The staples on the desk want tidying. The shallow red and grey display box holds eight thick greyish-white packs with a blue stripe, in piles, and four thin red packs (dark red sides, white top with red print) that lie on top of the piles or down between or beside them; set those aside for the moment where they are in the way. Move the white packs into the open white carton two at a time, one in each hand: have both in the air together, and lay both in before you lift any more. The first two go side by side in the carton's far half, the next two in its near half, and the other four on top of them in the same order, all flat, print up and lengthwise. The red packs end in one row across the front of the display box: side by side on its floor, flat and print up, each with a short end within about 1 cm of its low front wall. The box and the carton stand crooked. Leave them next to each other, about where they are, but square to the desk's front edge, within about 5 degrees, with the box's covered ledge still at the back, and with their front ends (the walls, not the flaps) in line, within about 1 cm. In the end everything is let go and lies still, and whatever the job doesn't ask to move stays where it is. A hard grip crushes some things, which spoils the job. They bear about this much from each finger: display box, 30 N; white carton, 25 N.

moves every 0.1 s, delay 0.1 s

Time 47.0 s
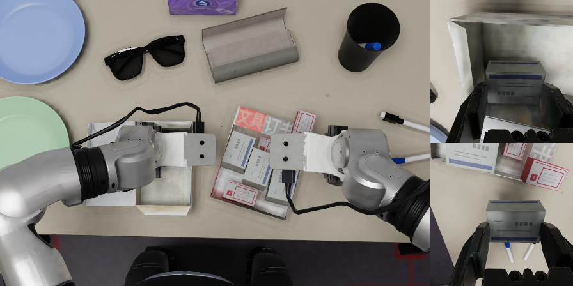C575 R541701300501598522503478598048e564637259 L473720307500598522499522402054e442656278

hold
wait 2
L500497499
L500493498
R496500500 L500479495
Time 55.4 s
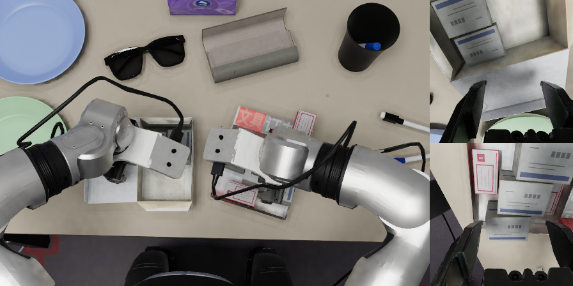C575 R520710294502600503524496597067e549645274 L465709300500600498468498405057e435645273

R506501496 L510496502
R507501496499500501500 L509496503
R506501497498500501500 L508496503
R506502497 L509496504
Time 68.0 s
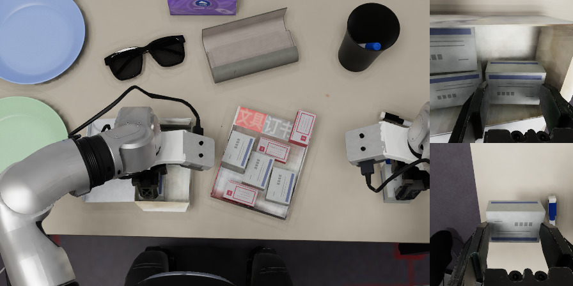C575 R566705290500598478503522598048e566642258 L473720293499597477499477403047e444655279

R500502499 L500501501500501500514
R499499501 L500501500500501500510
R498499502 L500501500500500500506
R499499501
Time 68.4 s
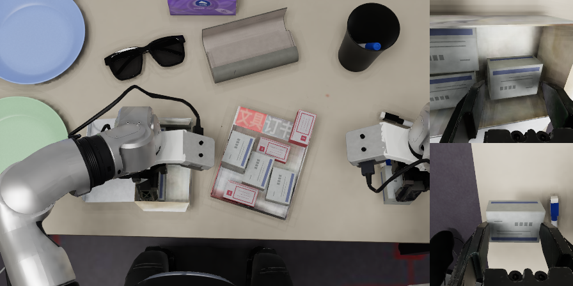C575 R567705289499597478503522597048e565642259 L472720293499597477499477403057e444655279

hold
hold
R493500500 L501498500
R487500500 L501497500
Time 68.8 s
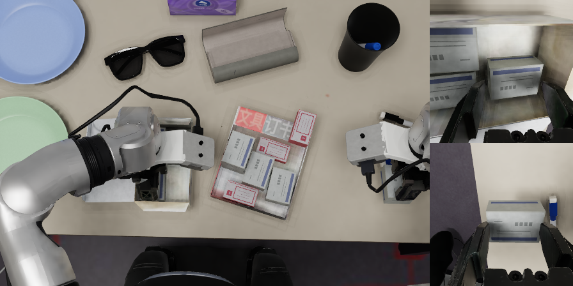C575 R566705290499598478503522597048e565641259 L472720293499597477499477403057e444655279

R474500500 L501487503
R465500500 L501477505
R462500499 L500473507
R461500499 L498480505
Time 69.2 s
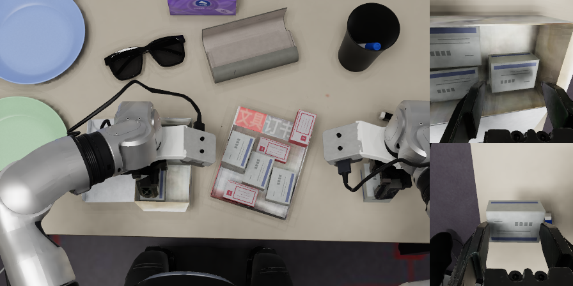C575 R557705290500597478502522597048e563640261 L473715294499597477499477403057e445653279

R459500500 L498486503
R457499500 L499488504
R457499500 L492491504502502500500
R458499500 L484495503503503500500
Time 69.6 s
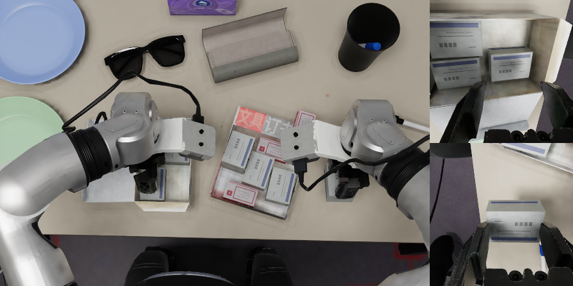C575 R543705291500597477502523597048e558639266 L473711295499597477499477403057e444650278

R458498501 L479497501504504500500
R458498502 L472497501505507500500
R457498502 L465497502506509500500
R457497502 L460497501507510500500
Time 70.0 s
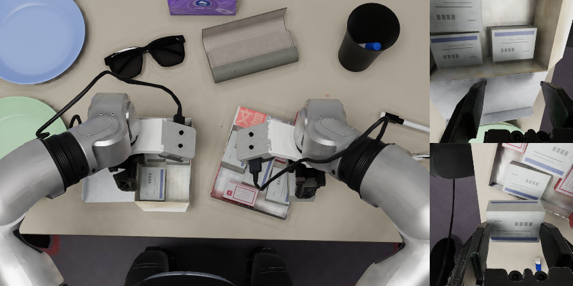C575 R528706291501597477501523597048e550639272 L464710296499598481495481402057e438648275

R458496503 L460498500506511500500
R457496503 L460498500506512500500
R457497504 L460498501506512500500
R457497504 L460497501506512499500
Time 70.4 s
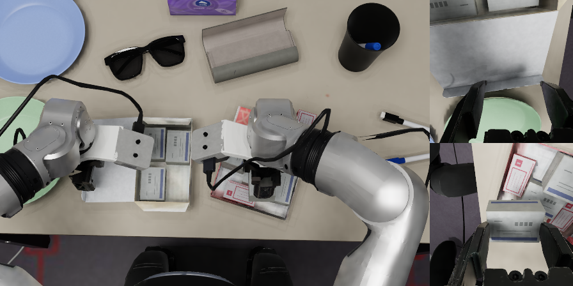C575 R514706291501597477501523597048e540640276 L450709296498599489485489402057e428647267

R458496505 L460497501506511499500
R458496504e467510503 L459498500506511499500
R461496504e469510501 L467500499504509500500
R466497505 L476500500503507500500
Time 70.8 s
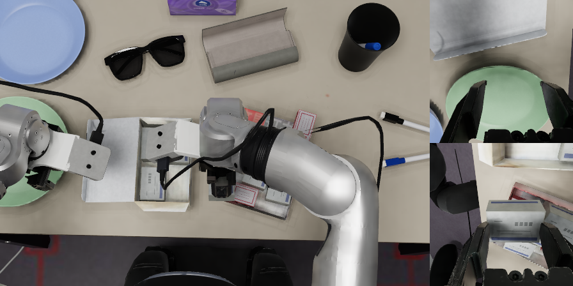C575 R498706291501597477501523597048e527643279 L436708297500600497474497404057e422647259

R473497506 L484501500502504500500
R479497506 L487500500502503499500
R483497506 L490501499
R488497505 L492501499
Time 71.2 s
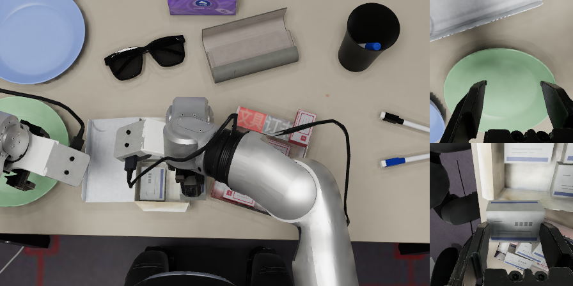C575 R489706292500597477502523597048e518646278 L430708298500600500468500405057e420647256

R490498505 L495501499
R492498505 L497501499
R492499505 L498501498
R494499506 L498501498
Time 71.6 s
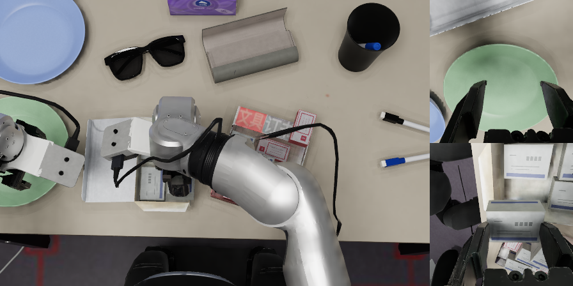C575 R484706292499597477502523597048e514647277 L429708298500600500467500406057e420647256

R494499506 L498501498
R495499505
R498499505
R501498505
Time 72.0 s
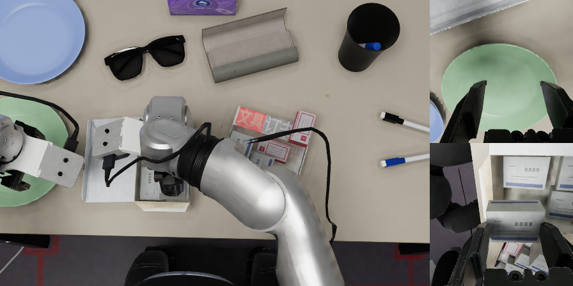C575 R482707292499597477502523597048e511648276 L429708297500600500467500406057e420647256

R502498505
R502498505
R502498505
R502498504
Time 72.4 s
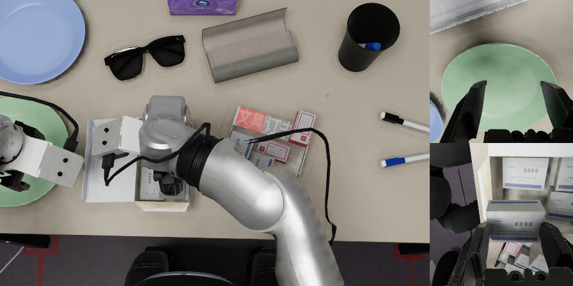C575 R482707293499597477503523597048e511648276 L429708297500600500467500405057e420647256

R501499503
R501499502
R501500502
hold
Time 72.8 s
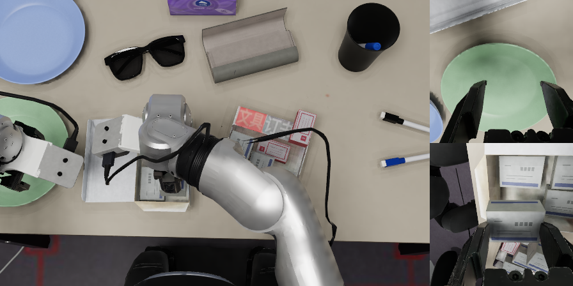C575 R482706293500598478503522598048e511648276 L429708297500600500467500405057e420648256

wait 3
R500500501
R500500503
R500502503
R499505502
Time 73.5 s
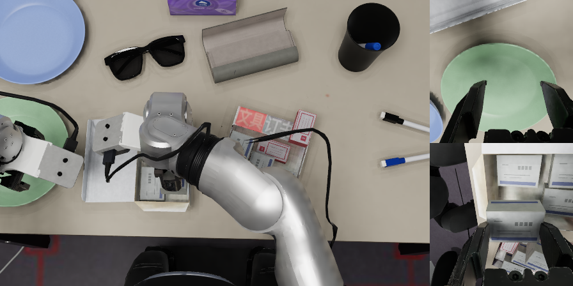C575 R482706294500598479503521598048e511648276 L429708297500600500467500405057e420648256

R500513499
R501519498
R502523498
R501524498
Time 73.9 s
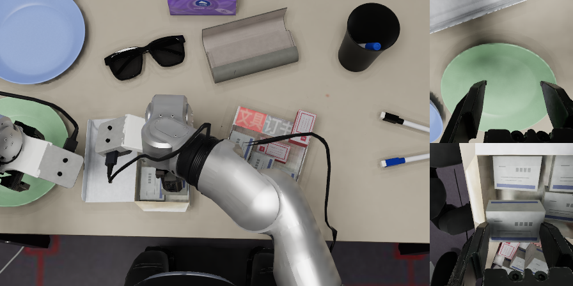C575 R483710294500598478503522597048e510651276 L429708297500600500467500405057e420648256

R500523499
R500522500
R500515501
R500509501
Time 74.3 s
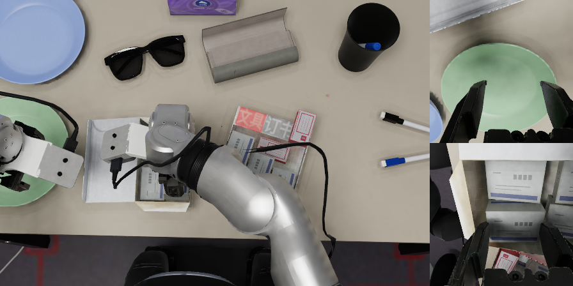C575 R483718294500597478503522597048e510656275 L429708297500600500467500405057e420648256

R500504500
R499503499
R500502498499499500514
R500502498499499500510
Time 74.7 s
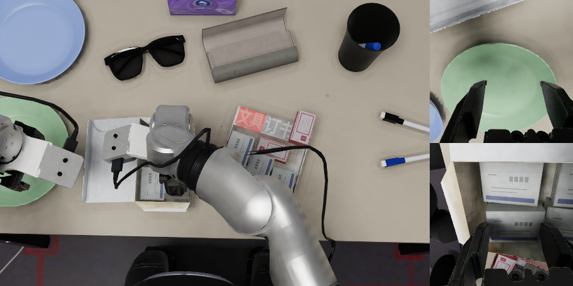C575 R483719294499598479503521598049e509657275 L429708297500600500467500405057e420648256

R500502498499499500506
R501502499
hold
hold
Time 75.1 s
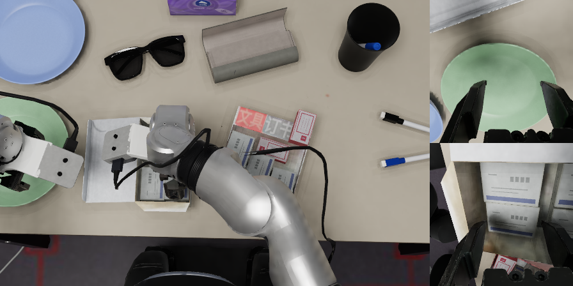C575 R483720294500598478502522598058e509658275 L429708297500600500467500405057e420648256

R500499499
R500497500
R499482503
R500468507
R500473507
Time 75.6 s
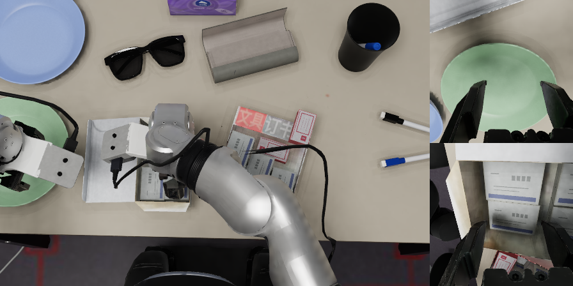C575 R483716295500598478502522598058e509656275 L429708297500600500467500405057e420648256

R501484503499501500510 L501500501
R501491501500501500510 L502500501
R509492506503504500506 L512500502
R517495509505508500500 L523500504
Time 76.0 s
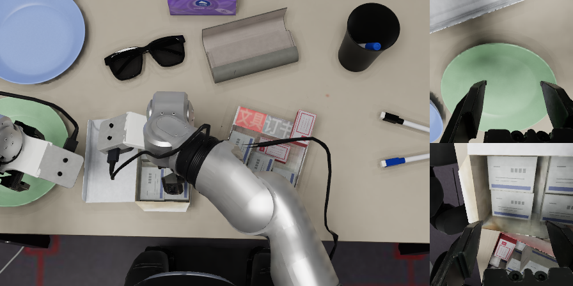C575 R483711296500598478503522598067e511652276 L429708297500600499468500405057e420647256

R527498510507512500500 L532499505
R530499509509513500500 L536498507
R525499506507511500500 L529498505
R519499504505509500500 L525498505
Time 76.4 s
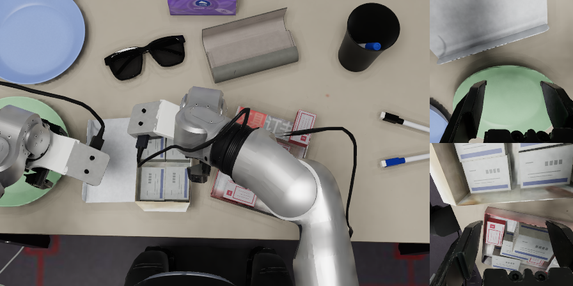C575 R494710301499599489518511598067e521649279 L438709298499600499467498406057e422647259

R516499504505507500500 L522497504
R516499505505508500500 L521497505
R512499503504506501500 L518497504
R508498503503505501500 L515497504
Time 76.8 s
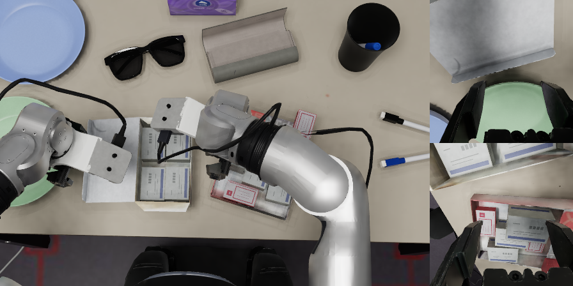C575 R502711303500600495527505596067e528648279 L445709299499600498467498406057e424647263

R505498502502503501500 L511497503
R503498501502503501500 L510497503
R504499501502503501500 L510497503
R504499502502503501500 L511497503
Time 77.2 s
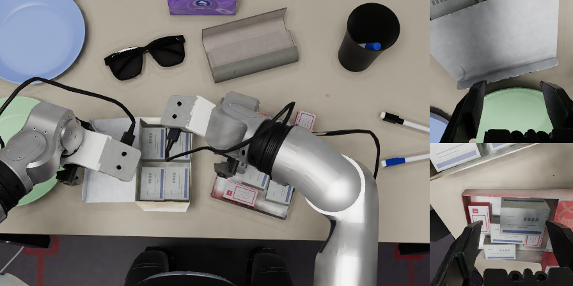C575 R505711304501600498531501595067e531649279 L448709299499600498468498405057e426647264

R504499502502503501500 L511496503
R503499502 L509496503
R501498500 L507497502
R498497500 L505497502
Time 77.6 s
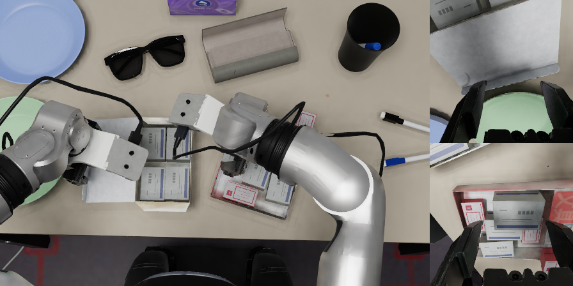C575 R508711304502600500535499594067e533649279 L450709299499600498468498405057e427647265

R497497500 L504497502
R497498499 L504497502
R496498499 L504497502
R496498499 L503498501
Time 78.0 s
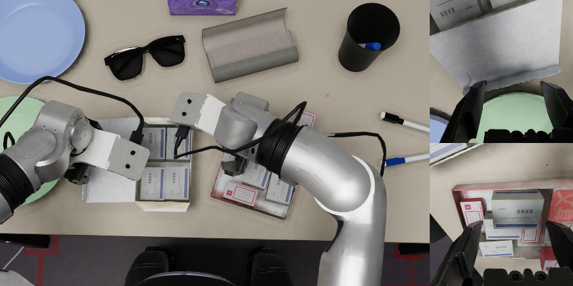C575 R508711304502600500535499594067e533649279 L451708300500600499468499405057e427647266

R497498500 L502498501
R498498499
hold
hold
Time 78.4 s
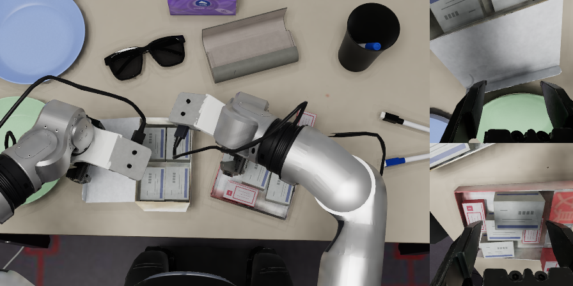C575 R507711304501600500535500594067e533649279 L451708300500600500467500406057e427646266

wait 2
R501504503
R503508506
R503514506
R503519504
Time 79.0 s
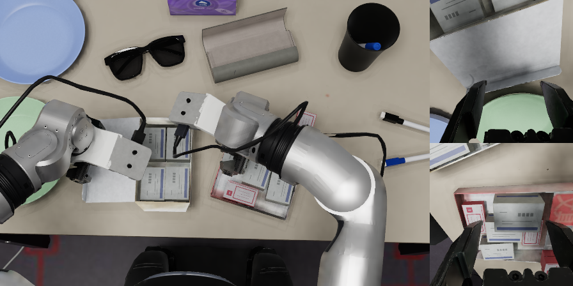C575 R507712305500600500535500594067e533650279 L452708300500600500467500406057e427646266

R501514501
R501508502
R502503502
R502503501
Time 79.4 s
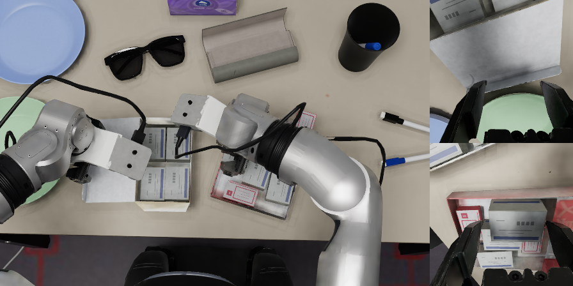C575 R507716305500600500535501594067e533652280 L452708300500600500467500406057e427646266

R501503500500499499471
R502503500500499499471
R501502500500499499483
R501501500500500499491
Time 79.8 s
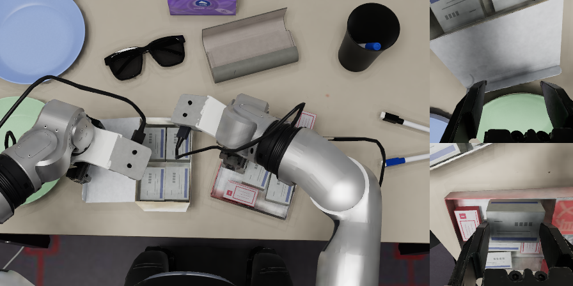C575 R507716305500600500534500594048e533652280 L451708300500600500467500406057e427646266

R501501500500500500491
R501500500500500500491
hold
R501499500
R501486500
R501473500
R509467499501499500490 L504500500
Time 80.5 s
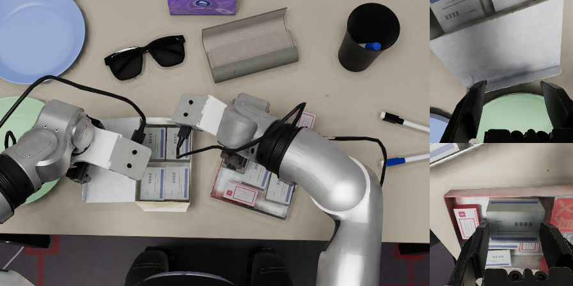C575 R508714306501600501534499594048e534651279 L451708300500600500467500406057e427646266

R516470496501497500490 L508500500
R528483494501495500490 L520500500500501500510
R533493493502492499490 L530501499500501500510
R536498495503491499490 L534501499500500500506
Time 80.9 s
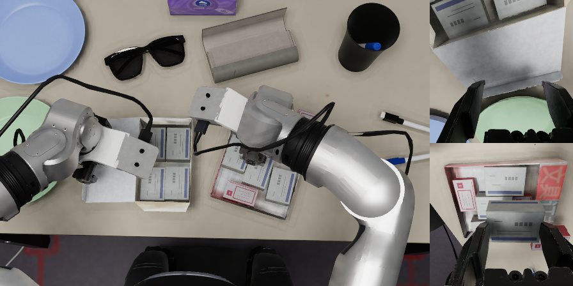C575 R516705305502600503532497595048e541644277 L456708300500600500467500406063e429646268

R536500495503490499490 L537500499
R537500495503491500490 L538499500
R537500495504491500490 L540499500
R536501495504490500490 L540499501
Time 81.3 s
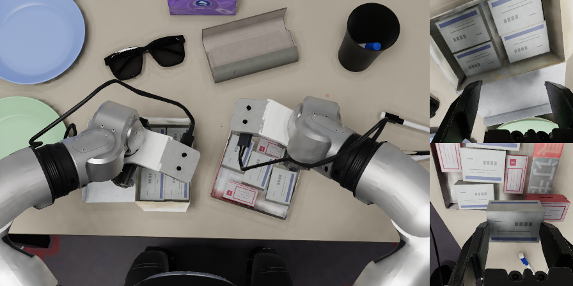C575 R531705303503600507525493597048e553641271 L470708299500600499465499406066e438646274

R536501495503490500490 L539499502
R536501496503490500490 L539498502
R537501496503490500490 L539498502
R537501496504490500490 L539498503
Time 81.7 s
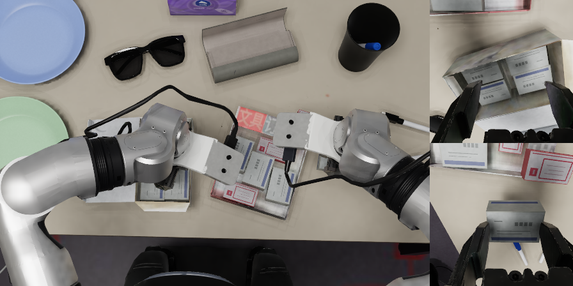C575 R545705301502599511516488598048e562640262 L484709298499600499465498406066e449648279

R537501496503490500490 L539498504
R531501497503491500490 L539498504
R526500499503493500490 L539497504
R521500499502494500490 L537497504
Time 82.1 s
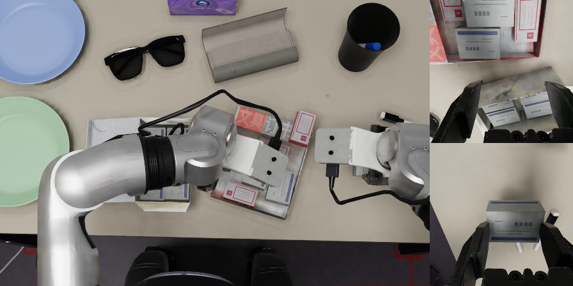C575 R557705299501599516507484599048e568640254 L499709297499600499465499406066e463649281

R513500500501496500490 L523498505
R506500501 L518502505
L516505505
L518508504
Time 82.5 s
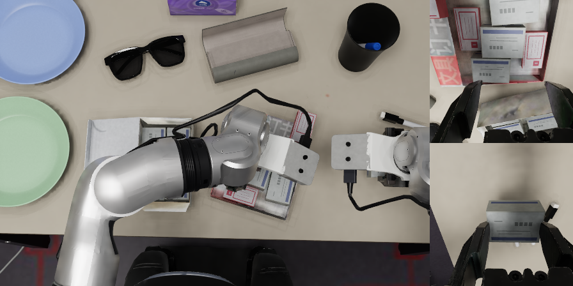C575 R562705299501599517502483599048e569640251 L509709297500600498466499406066e472651280

L513508505
R501500500 L509507505
L504508505
L499509504
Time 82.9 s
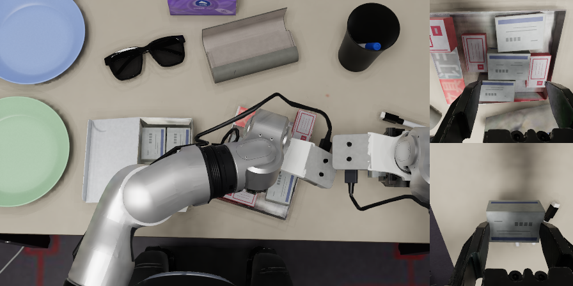C575 R562705299501599517503483599048e569640251 L516711297501600499467499406066e479654277

L497510504
L497510503
L498510504
L498509504
